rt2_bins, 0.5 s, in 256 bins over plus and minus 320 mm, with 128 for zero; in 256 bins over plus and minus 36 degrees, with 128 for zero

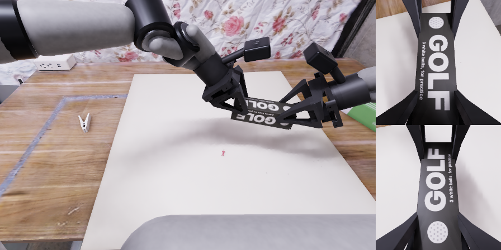R 360 -140 157, 20 77 -61, 97 -25 0, 37. L 380 -64 160, -18 -69 -70, -97 26 0, 34. Base. Camera 65 59 425, 69 0 -72, 0 -100 0

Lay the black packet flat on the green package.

0 127 128 126 126 129 128 173 129 128 128 128 128 128 66 128 128 128
